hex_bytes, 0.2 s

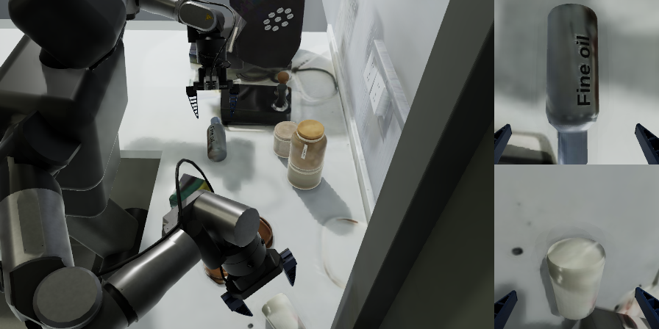R 49 820 407, 32 95 -4, 82 -26 51, 100. L -102 825 1018, 4 87 -50, -100 -1 -9, 100. Camera 912, 0 72 70, 100 0 0

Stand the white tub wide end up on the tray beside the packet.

7FE7FD8458087F681C3C180080080080080080001E
